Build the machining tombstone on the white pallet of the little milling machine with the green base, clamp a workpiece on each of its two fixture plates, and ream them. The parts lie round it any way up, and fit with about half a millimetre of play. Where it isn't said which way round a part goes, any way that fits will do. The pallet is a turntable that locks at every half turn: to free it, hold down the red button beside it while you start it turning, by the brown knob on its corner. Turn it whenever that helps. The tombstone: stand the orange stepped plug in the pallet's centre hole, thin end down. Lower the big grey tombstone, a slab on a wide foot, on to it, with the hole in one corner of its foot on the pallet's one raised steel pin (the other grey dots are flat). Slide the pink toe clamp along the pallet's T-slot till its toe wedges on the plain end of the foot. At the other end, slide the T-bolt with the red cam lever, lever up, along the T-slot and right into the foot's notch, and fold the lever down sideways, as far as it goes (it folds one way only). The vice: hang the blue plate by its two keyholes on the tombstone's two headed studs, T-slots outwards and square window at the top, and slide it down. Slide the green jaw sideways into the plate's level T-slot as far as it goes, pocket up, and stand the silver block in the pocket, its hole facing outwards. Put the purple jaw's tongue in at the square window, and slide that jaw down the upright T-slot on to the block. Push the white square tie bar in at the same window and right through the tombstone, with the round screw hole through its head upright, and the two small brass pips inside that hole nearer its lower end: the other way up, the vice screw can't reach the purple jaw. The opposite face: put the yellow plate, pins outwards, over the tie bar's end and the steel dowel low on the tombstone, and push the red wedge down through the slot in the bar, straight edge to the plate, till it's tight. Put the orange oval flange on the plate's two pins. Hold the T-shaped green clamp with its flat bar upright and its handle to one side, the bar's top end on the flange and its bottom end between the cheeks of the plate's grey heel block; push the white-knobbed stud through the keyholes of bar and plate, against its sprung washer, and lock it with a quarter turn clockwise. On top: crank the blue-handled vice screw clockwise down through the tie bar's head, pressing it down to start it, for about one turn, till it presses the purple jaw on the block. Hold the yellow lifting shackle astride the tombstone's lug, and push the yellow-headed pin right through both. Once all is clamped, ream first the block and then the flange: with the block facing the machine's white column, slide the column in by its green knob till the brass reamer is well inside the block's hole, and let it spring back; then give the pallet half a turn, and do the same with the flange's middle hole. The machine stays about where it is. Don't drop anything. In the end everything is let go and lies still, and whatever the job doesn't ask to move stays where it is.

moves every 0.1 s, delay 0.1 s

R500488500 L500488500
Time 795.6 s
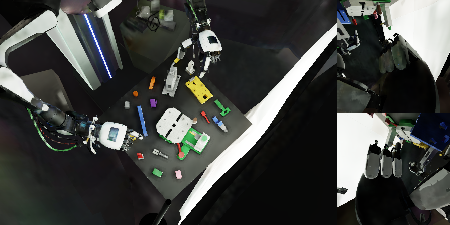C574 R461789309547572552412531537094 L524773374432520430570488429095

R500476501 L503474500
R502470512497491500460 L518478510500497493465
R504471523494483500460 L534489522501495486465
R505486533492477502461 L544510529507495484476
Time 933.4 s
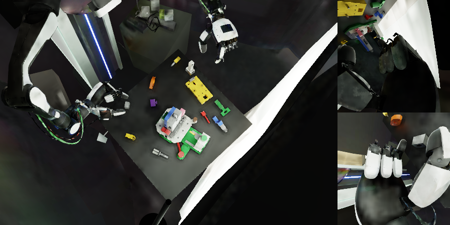C574 R454802345570571491487500401047 L544775387443546432567479429056

R504508500
R504508500
R504508501
R502506500
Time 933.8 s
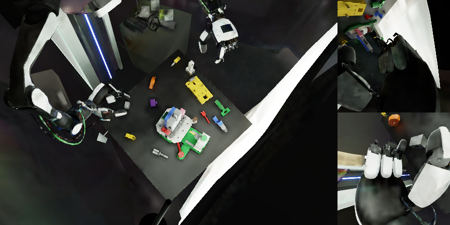C574 R455804345570570491486500401047 L544775387443546432567479429056

R501503500500499500460
R500501500500499500460
R500501500500500500470
R500500500500500500480
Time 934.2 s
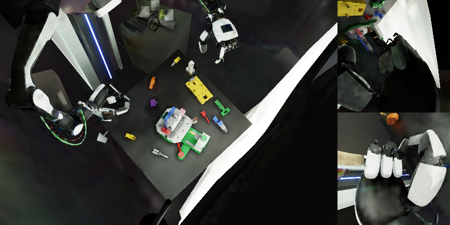C574 R455805345570571491487500401024 L544775387443546432567479429056

R500500500500500500481
R500501500500500500481
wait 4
R500488500
R500477500
R509464495498502498490
R519456491496504495490
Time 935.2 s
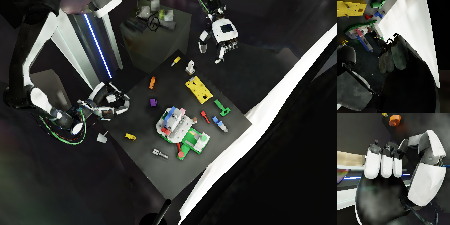C574 R456800345570571491487500401024 L544775387443546432567479429056

R527461487496507495490
R530470485496509497490
R531477485496510498490
R521484491497506498490
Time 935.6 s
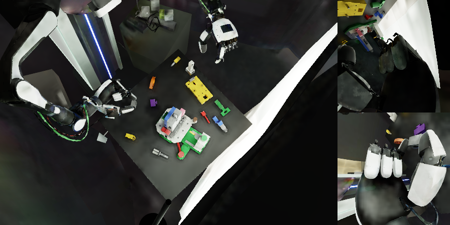C574 R466789341571568482478497403024 L544775387443546432567479429056

R522485492499507498490
R527484490499509499490
R533480488500511498490
R522485492499507498490
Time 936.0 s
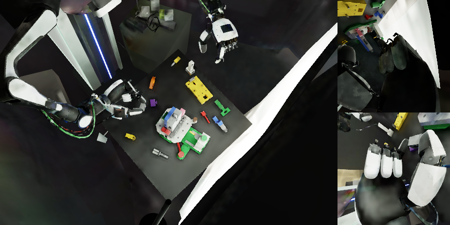C574 R477783336569566471465496407024 L544775387443546432567479429057

R522486492500507498490
R527485490502509499490
R533482488503511498490
R523486495501506498490
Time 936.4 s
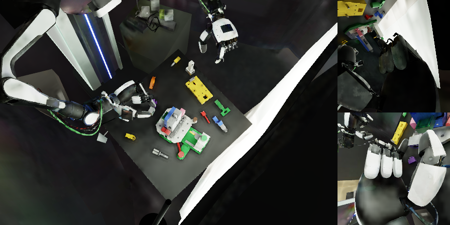C574 R487778331565566463453497412024 L544775387443546432567479429057

R521494497502505500490
R522498495503507501490
R523498494503507501490
R519499496502505501490
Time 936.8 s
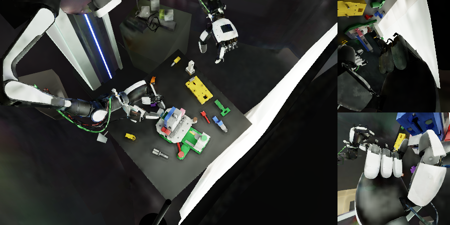C574 R493777329562568461447500415024 L544775387443546432567479429057

R513499497501503501490
R506504499
R503507500
R501509500
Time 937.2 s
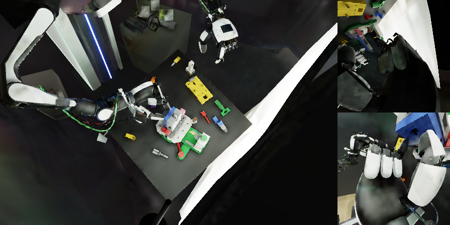C574 R498777328560569459443501418024 L544775387443546432567479429057

R500510500
R500508501
R500508501500500501490
R500507501
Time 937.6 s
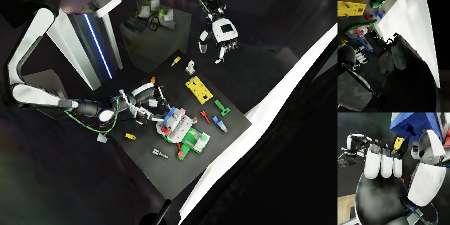C574 R498780328559569459443500418024 L544775387443546432567479429057

R500505500
R500503499
hold
hold
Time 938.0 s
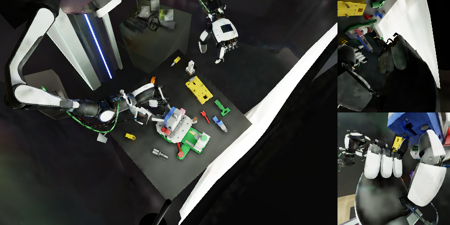C574 R498782328559570459443500418024 L544775387443546432567479429057

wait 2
R500500501501501500490
R502500501502501500490
R502500502
hold
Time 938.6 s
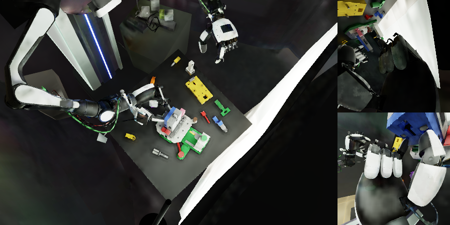C574 R498782328559570460442501418024 L544775387443546432567479429057

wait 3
R501501499
R501502498
R500504500
R499504501
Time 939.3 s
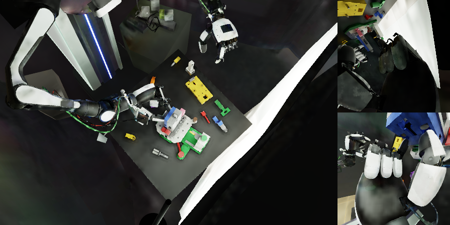C574 R499782328559570460442501418024 L544775387443546432567479429057

R500505501
R501507500
R501506500
R500505500
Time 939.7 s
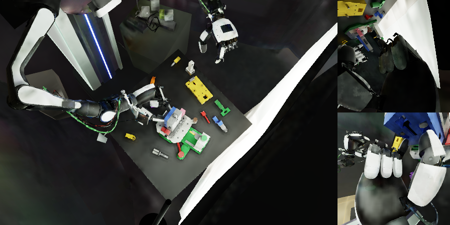C574 R499783328559570460443501418024 L544775387443546432567479429057

R500500500
hold
hold
R499502499
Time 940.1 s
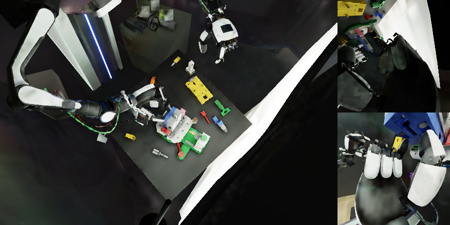C574 R499783328560570460443502418024 L544775387443546432567479429057

R499502498
R500503503501500502490
R501504508502500503490
R501504502501501503490
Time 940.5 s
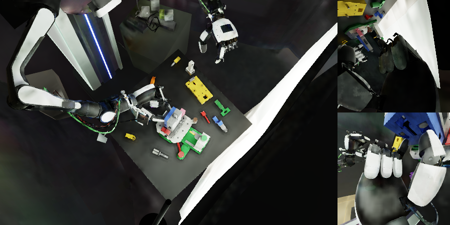C574 R499783328559570460443502418024 L544775387443546432567479429057

R501503496500502502490
R499504492499503502490
R497506490499504503490
R496506495500502503490
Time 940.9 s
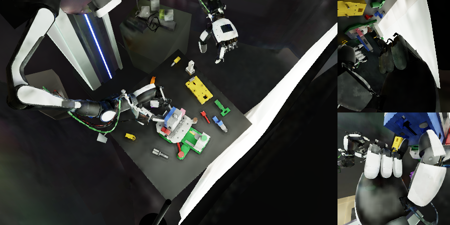C574 R499783328558571459442501419024 L544775387443546432567479429057

R496506499501501503490
R498505504502500502490
R500504508502499501490
R500504506
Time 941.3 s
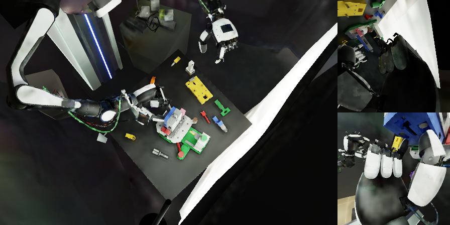C574 R499783328557571460442501419024 L544775387443546432567479429057

R501503503
R502502502501500500490
R501504500
R499506500501501502490
R498508499501501503490
R498508499501501503490
